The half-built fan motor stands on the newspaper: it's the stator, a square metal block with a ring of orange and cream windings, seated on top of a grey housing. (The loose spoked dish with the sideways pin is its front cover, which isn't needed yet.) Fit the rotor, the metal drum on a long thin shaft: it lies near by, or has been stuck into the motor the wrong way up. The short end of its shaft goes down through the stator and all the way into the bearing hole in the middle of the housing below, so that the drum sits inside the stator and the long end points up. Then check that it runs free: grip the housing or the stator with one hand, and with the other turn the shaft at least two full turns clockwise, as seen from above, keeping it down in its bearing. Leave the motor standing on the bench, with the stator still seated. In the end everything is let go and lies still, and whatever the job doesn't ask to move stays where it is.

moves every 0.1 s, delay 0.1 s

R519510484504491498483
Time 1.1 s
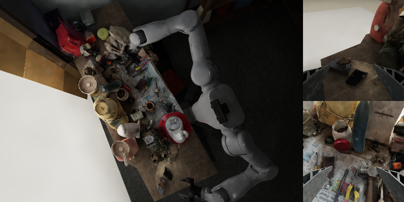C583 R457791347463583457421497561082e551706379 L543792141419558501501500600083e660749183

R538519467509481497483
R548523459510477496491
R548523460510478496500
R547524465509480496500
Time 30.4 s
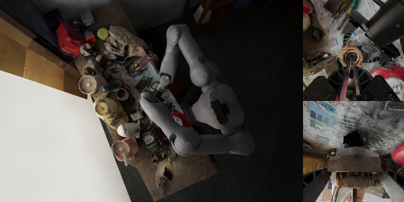C583 R497821279457557430585500448075e538726374 L495799278500600502600500507008e539699225

L500500497498543501493
L500500497499542500493
L500500498499542500493
L500500498499541501493e499503495
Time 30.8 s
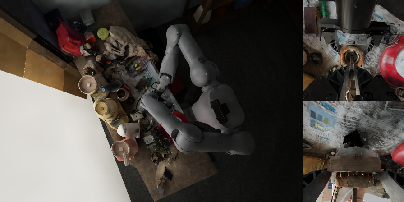C583 R497821279457557430585500448075e538726374 L496799277500600501583500445008e541695228

L500500498499542501493e497505491
L500500499500542499493
L500500499500541500493
L499500499500541500493
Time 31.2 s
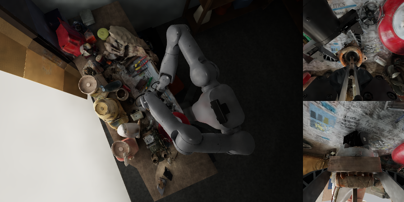C583 R497821279457557430585500448075e538726374 L496799277500600500533500406008e540696227

L500500499500542500493e498506491
L500500499500542500493e497509488
L500500499500530500493
L500500499500520500493
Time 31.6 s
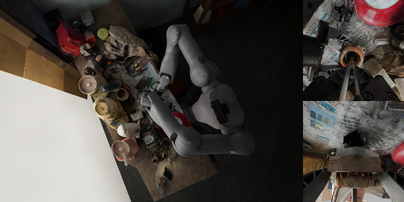C583 R497821279457557430585500448075e538726374 L496799277500600500468500405008e540697224

L499500500500510500493
hold
hold
hold
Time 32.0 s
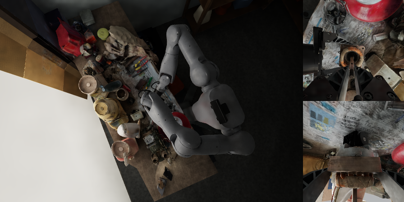C583 R497821279457557430585500448075e538726374 L496799277500600500460500408008e539698223

L499501499500500500514
L500501499500500500507
L500501500500487500517
L500500500500474500512
L499500499499462501507
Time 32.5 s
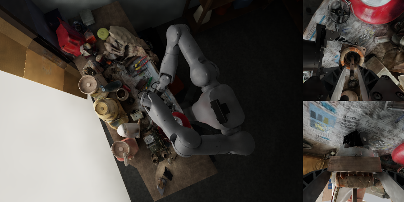C583 R497821279457557430585500448075e538726374 L496799277501600501473501404023e539698224

L499500499499453501500
L499500498499451500500e498508496
L499500499499451500500e497511493
L502501503502450500500
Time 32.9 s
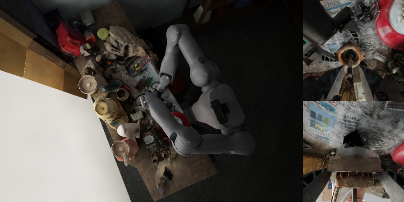C583 R497821279457557430585500448075e538726374 L495799276499600499541499409027e539698225

L501501502501450500500
L501500501501451500500
L500500502501451500500
L500500501501451500500
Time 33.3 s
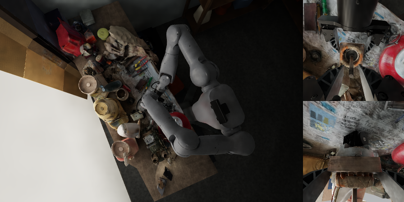C583 R497821279457557430585500448075e538726374 L496799277500600499593500463027e538702222

L500500502501450500500
L501500502501462500500e500502499
L502501503501475499500e504480514
L497500495497488501474
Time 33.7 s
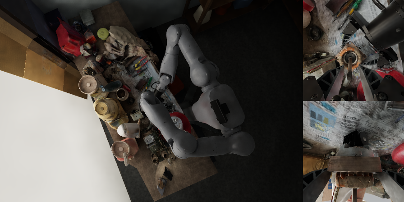C583 R497821279457557430585500448075e538726374 L497799279502600503597498525027e538705219

L495500493497497502474
L498500497499499501487
L500500498499500500493
L500500498499500500493
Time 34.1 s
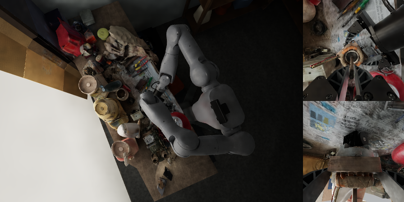C583 R497821279457557430585500448075e538726374 L496799277500600501595500531008e538701222

L500500498499500500493
L500500498499512500493
L500500498499524500493
L500499498499534501493e506482517
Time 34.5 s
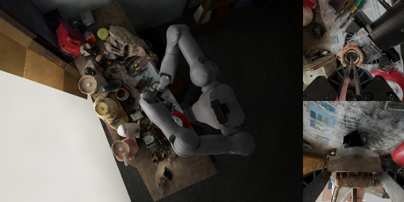C583 R497821279457557430585500448075e538726374 L495799277500600501598499519008e539700224

L500500498499541501493e505486513
L500500498498543501493
L500500498499542500493
L500500498499542500493
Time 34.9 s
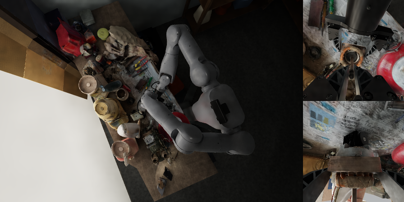C583 R497821279457557430585500448075e538726374 L496799277500600501591500459008e540695228

L500500498499542501493e498503494
L500500499499542501493e497506490
L500500499501541499493
L500500499500541499493
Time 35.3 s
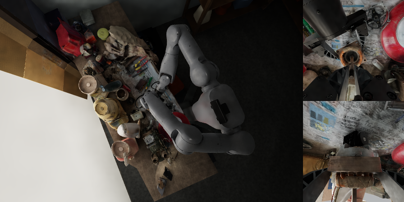C583 R497821279457557430585500448075e538726374 L495799277500600500548500412008e540696227

L500500499500542500493
L500500499500542500493e498504492
L501500499500542500493e497508488
L501500500500531500493
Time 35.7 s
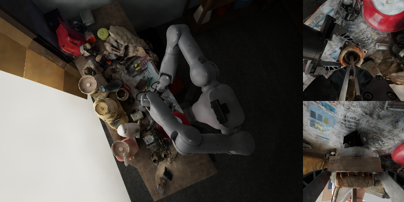C583 R497821278457557430585500448075e538726374 L495799277500600500484500401008e540696226

L501500499500520500493
L500501499500510500514
L500501499500502500507
L500501500500487500517
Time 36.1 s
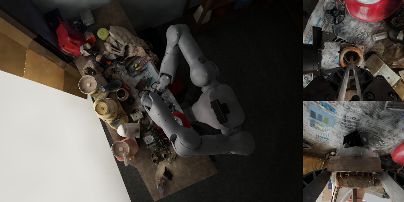C583 R497821278457557430585500448075e538726374 L495799277500600500460500409013e539698224

L500500500501474500512
L499500499500462500507
L499500499499453500500
L499500499499451500500e498508497
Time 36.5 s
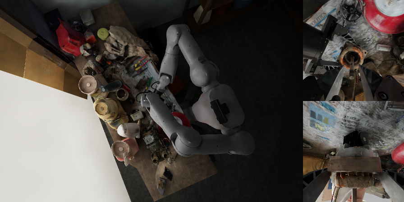C583 R497821278457557430585500448075e538726374 L496799277500600501514501401027e540697224

L500500499499450500500e497510494
L502501502501450500500
L501501502501451500500
L500500501501451500500
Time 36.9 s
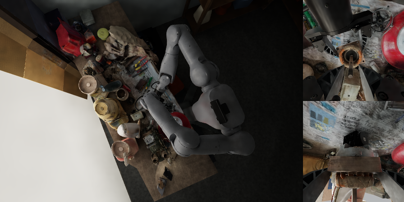C583 R497821278457557430585500448075e538726374 L496799277500600499573500431027e539700223

L499500502501450500500
L500500502501450500500
L500500502501451500500
L501500501501463500500e500502498
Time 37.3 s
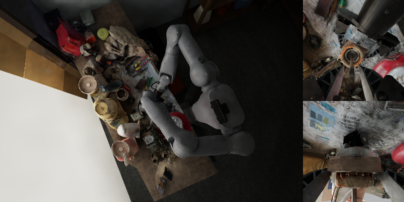C583 R497821278457557430585500448075e538726374 L495799277499600499600501500027e538703221

L502501502501475499500e504480513
L497500495497487501474
L495500494497497502474
L499500498499500501487
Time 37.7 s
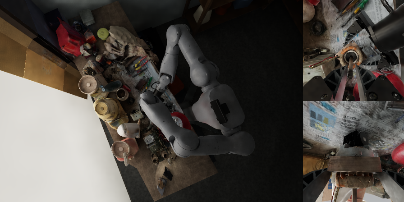C583 R497821278457557430585500448075e538726374 L496799277500600501595499532008e538702222

L500500498499500501493
L500500499499500500493
L500500499499500500493
L500500498499512500493
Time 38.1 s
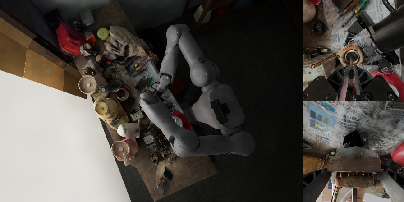C583 R497821278457557430585500448075e538726374 L496799277500600500595500531008e539701223

L500500498500524500493
L500499498499534501493e506482517
L500499498499541501493e505486514
L500500498498543501493
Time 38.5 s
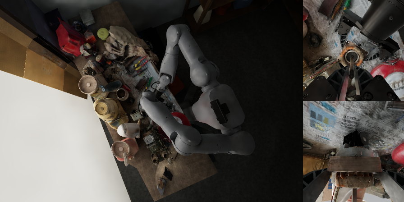C583 R497821279457557430585500448075e538726374 L496799277500600501598500483008e540696227

L500500498499542500493
L500500499499542500493
L499500498499542501493e498504494
L500500499499543501493e497506490
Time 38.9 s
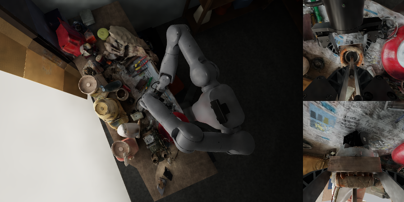C583 R497821279457557430585500448075e538726374 L496799277500600500573500432008e541694229

L500500499501541499493
L500500499500541499493
L500500499500541500493
L500500499500542501493e498504492
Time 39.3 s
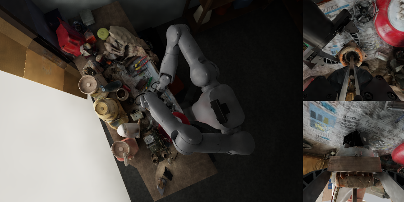C583 R497821279457557430585500448075e538726374 L495799277500600500518500402008e540696227

L500500499500542500493e497508488
L501500500500531499493
L500500499500520500493
L500500499500510500493
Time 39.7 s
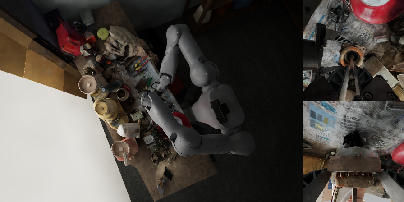C583 R497821278457557430585500448075e538726374 L495799277500600500465500406008e540697224

hold
hold
hold
R500500500500500500514 L500500499500500500514
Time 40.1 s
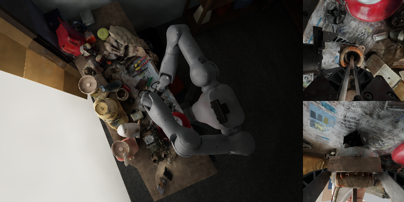C583 R497821278457557430585500448075e538726374 L495799277500600500460500408008e539698223

R500500500500500500508 L500500499500500500513
R500500500500500500507 L500500500500500500510
hold
hold
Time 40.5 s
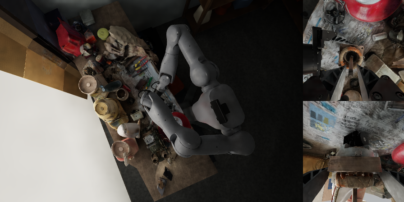C583 R497821279457557430585500448082e538726374 L495799277500600500460500408020e539698223

hold
hold
R507492510 L500486501500500500520
R513484520 L500471501500500500520
R520476532 L498454501501500501512
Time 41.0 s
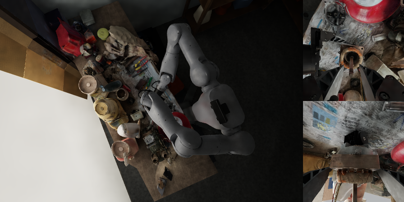C583 R498819281457557430585500448082e539722375 L496796277501600499460500408033e540696223

R522470539 L498446500
R514482527 L497465500e506485494
R504496512 L497488500e500499495
L502500501
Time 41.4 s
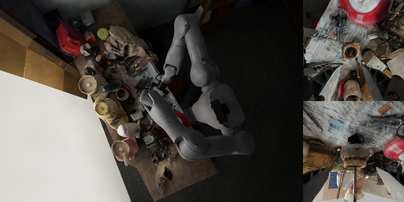C583 R505810292457558430585500447082e547709378 L495780277500600500460500408040e543687222

hold
hold
hold
hold
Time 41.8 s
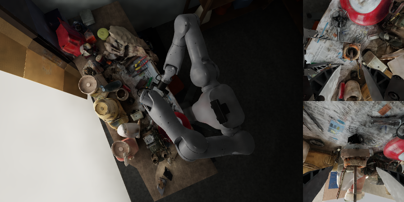C583 R505810292457558430585500447082e547709378 L495780277500600500460500408040e543688221

hold
hold
hold
hold
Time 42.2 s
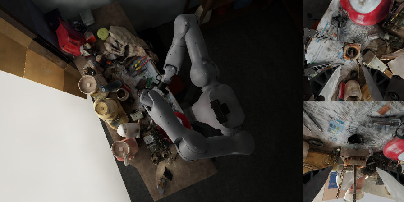C583 R505810292457558430585500448082e547709378 L495780277500600500460500408040e543688221

hold
hold
hold
hold
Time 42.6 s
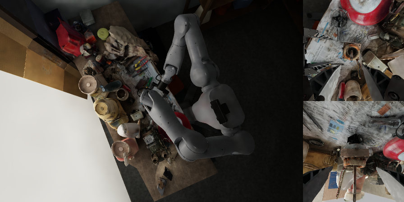C583 R505810292457558430585500448082e547709378 L495780277500600500460500408040e543688221

hold
hold
hold
hold
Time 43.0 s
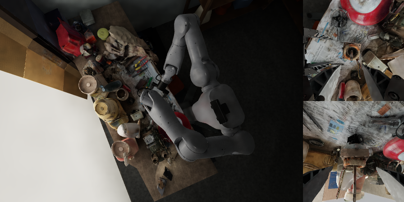C583 R505810292457558430585500448082e547709378 L495780277500600500460500408040e543688221

done
